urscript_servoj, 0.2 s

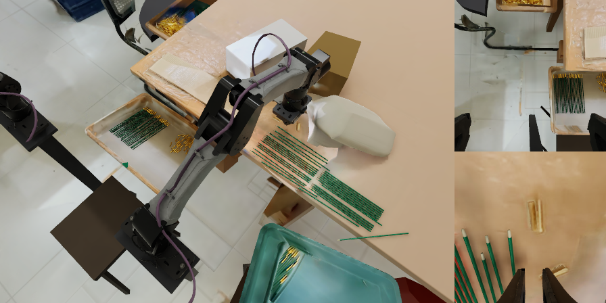R joints -5 147 130 -70 0 -94, 508 -347 39, 7 -1 -100, 100 -2 7, 13. L joints 13 75 91 -78 7 10, 282 343 317, 48 -1 -88, 1 -100 2, 90. Camera 12 -519 785, 35 29 -89, 64 -77 0
servoj([-0.0890, 2.5676, 2.2776, -1.2138, 0.0063, -1.6345]) # right
rq_move(218) # right
servoj([0.2216, 1.3067, 1.5924, -1.3627, 0.1220, 0.1788]) # left
rq_move(0) # left

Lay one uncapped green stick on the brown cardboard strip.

servoj([-0.0830, 2.5739, 2.2745, -1.2347, 0.0088, -1.6452]) # right
rq_move(220) # right
